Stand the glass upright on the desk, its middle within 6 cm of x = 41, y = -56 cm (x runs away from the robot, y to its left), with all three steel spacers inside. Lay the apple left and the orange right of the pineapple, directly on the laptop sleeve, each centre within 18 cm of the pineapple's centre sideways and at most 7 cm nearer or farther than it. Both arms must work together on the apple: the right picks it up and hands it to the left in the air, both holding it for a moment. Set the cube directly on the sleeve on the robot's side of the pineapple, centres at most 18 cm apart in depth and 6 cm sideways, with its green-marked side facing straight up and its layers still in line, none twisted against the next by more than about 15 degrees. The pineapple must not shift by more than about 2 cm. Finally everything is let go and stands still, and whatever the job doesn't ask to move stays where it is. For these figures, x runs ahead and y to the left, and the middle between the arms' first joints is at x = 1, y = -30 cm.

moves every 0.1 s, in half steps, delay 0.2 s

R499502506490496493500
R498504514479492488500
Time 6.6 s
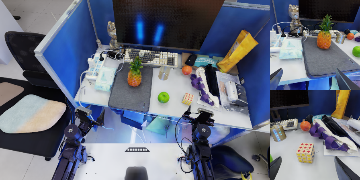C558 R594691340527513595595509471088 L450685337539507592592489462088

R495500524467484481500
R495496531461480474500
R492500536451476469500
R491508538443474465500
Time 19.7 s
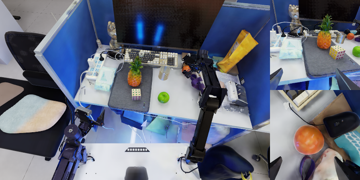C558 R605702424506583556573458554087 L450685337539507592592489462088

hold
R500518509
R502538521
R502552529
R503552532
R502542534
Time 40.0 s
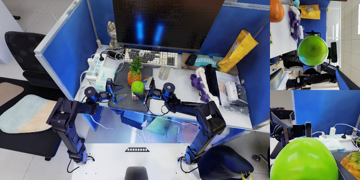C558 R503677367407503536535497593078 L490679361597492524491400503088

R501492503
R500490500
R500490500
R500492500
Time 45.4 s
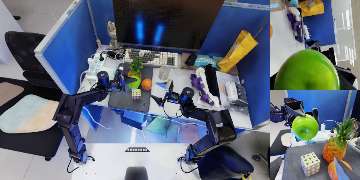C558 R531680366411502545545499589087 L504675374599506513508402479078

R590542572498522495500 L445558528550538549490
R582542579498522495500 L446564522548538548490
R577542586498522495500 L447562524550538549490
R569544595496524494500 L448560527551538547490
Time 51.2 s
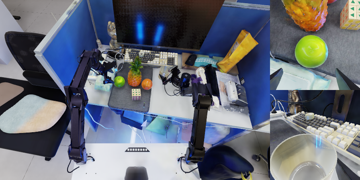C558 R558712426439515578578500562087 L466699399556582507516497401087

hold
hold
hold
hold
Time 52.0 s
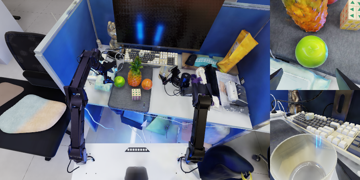C558 R558712426439515578578500562081 L466698399556582507516498401087

R500500500500500500460
R500500500500500500460
hold
hold
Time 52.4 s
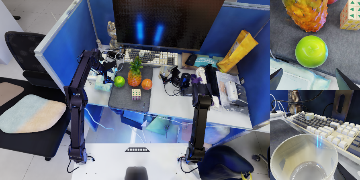C558 R558712426439515578578500562076 L466698399556582507516498401087

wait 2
R502476496 L489500491501488503460
R506452492 L477500483502474505460
R501430483503500499490 L460494477508454510460
R493410477510498498490 L448494474511442514466
R474408455517498492490 L436496471512430517479
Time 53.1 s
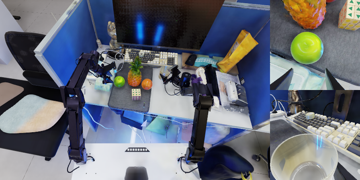C558 R558709425439517577579502562076 L464698395554583512526497404046

R457414436521498488490 L430498470513422515493
R435412420526496486490 L423504476515416511500
R427406414532496484490 L421506481518414508500
R428402412537498482490 L416514490522416501500
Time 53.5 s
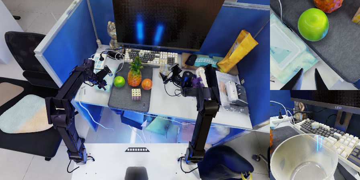C558 R553696415439515578578494562076 L453698386535586537564507423019

R430404413537498482490 L414516496526416496500
R428412412535500481490 L412522506532416493500
R424418412535500481490 L411524512535416492500
R411436415535500481490 L411522517535420490500
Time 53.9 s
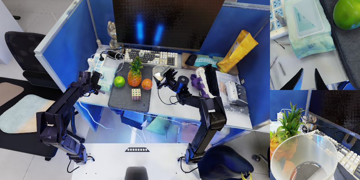C558 R538680397438508578575474562076 L439702381510580559593513466019

R406452422535500481490 L412520515538422489500
R398470429538502480490 L419522514535434490500
R393476436540502481490 L425526514530442492500
R390494447539502483490 L440534512520462496500
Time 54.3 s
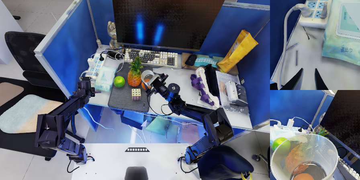C558 R518672380436502577568454557076 L424708381484568572599509514019

R388512457537502482490 L449538510511478501500
R388524471536504484490 L468524507505490502500
R388524475538502489490 L484506506504494502500
R390530481537502491490 L495498506
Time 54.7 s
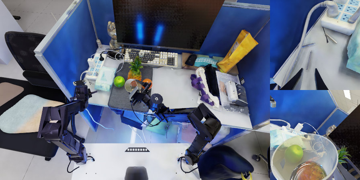C558 R495677370434497575558434548076 L414715382471562573594503534019

R390532481535502490490 L494500504
R399528480533502491490 L494500504
R405524481530502492490 L494500504
R427514486525502494490 L494500504
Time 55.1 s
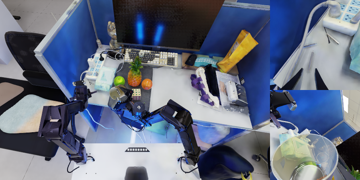C558 R472689366432491573549420535076 L414716382471561573594502535019

R446508488520502496490 L495498502
R473492496513502501490 L496498500
R492482498509500504490
R500476500506500507490
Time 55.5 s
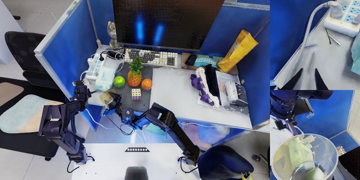C558 R458697363431488572542413526076 L413716383470561573593503536019

R502478501506500507490
R502478501506500507490
R502478501506500507490
R501484498
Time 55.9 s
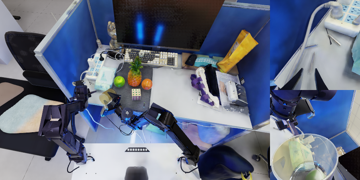C558 R458696363432487572542413524076 L413716383470561573593503536019

R499490497
R498494499
hold
hold
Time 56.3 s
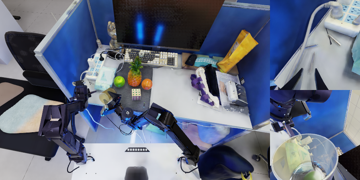C558 R458694363432484572545413523076 L413716383470561573593503536019

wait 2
L497518512501498498500
L492534523503498497500
L491542524502496495500
L493538525504498495500
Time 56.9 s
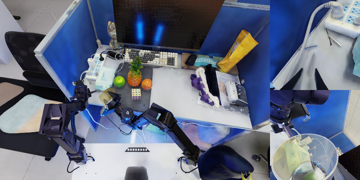C558 R458694363432484572545413522076 L413718384469561573593503537019

L500530520
L501526512
L502512505
L504504502
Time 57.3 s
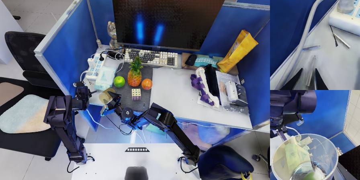C558 R458694363432483572545413522076 L411725388468560573592501539019

L504504500
L504504500
L504504500
L504504500
L503504499
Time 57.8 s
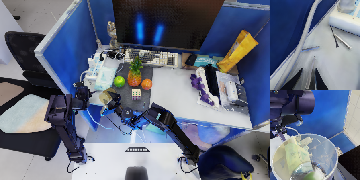C558 R458694363432483572545413522076 L411725388468559574592501539019

hold
hold
hold
L501502498498500499481
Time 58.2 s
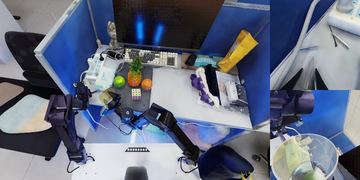C558 R458694363432483572545413522076 L411726389469560574592500538019

L501502498498500499481
L501502498498500499494
hold
hold
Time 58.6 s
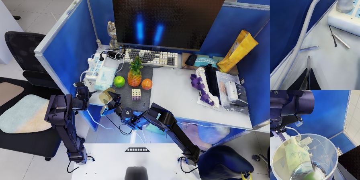C558 R458694363432483572545413522076 L411726389469560574592500538005

hold
hold
hold
hold
hold
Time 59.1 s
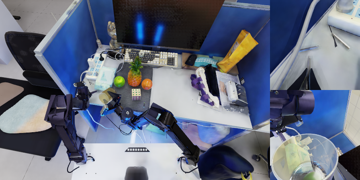C558 R458694363432483572545413522076 L411726389469560574592500538004

hold
L503482493
L507462485
L515438481
L520426481
L523432480503498499496
L522442481500500496496
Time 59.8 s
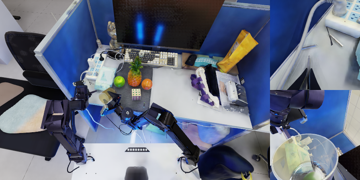C558 R458694363432483572545413522076 L414718385471561573593500537004

L520446470496506485496
L522446457492512474496
L527446440488520464496
L533446427484526458496
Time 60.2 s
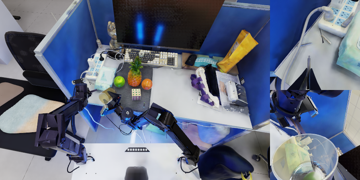C558 R458694363432483572545413522076 L418708379477565572594494534004

L540448422482528452496
L547450420480530451496
L559456424479532451496
L568460428481534450496
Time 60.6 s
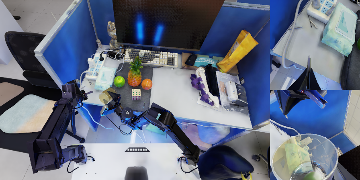C558 R458694363432483572545413522076 L424697365508575566592470524004

L579468433481532450496
L587472439483532450496
L585476449486528454496
L579478457488526459496
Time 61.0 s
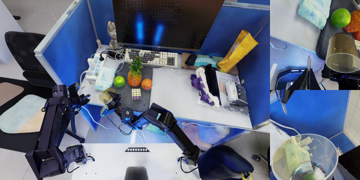C558 R458694363432483572545413522076 L436691350544575550581443514004

L565482468491522467496
L553486476493518473496
L529492489499510484496
L512494499503504493496
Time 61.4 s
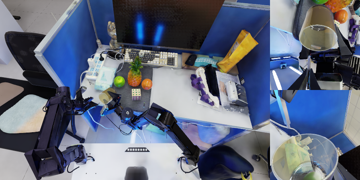C558 R458694363432483572545413522076 L449688342567566535567426510004

L505494504
L505494504505502498496
L504494506
L504494506
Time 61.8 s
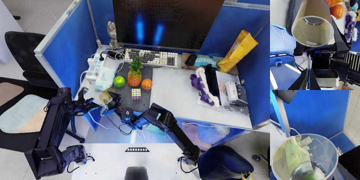C558 R458694363432483572545413522076 L452688340570564532564424510004

L502494505
L501496503
hold
hold
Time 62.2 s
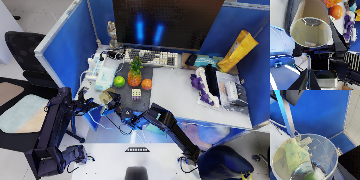C558 R458694363432483572545413522076 L452687341571563533563423509004

hold
L507504519
L514510533
L518518543
L520522549
L521526551
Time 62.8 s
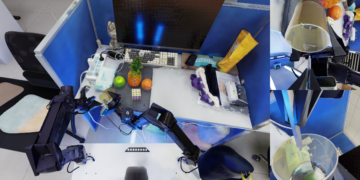C558 R458694363432483572545413522076 L454688345572561532563422507004

L521528551
L519526546
L516522542
L506512529
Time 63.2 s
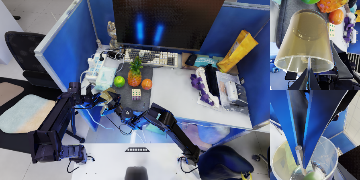C558 R458694363432483572545413522076 L460693353572562531563422507004

L498506514
L495502506
L494502504
L494502504
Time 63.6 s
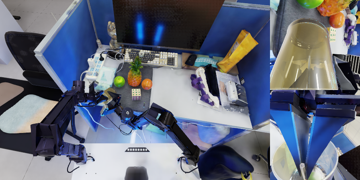C558 R458694363432483572545413522076 L462695357572561532563422507004

L494502504
L497502503
hold
hold
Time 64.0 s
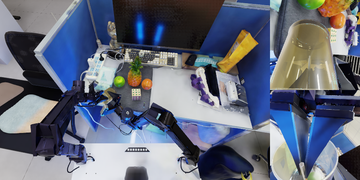C558 R458694363432483572545413522076 L461696357571562532563423508004

hold
hold
L500500500500500500515
L500500500500500500515
L500500500500500500511
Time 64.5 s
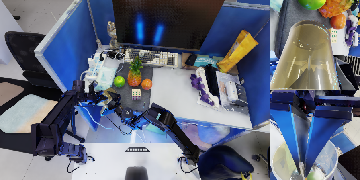C558 R458694363432483572545413522076 L461696357571563532564423508006

hold
hold
hold
hold
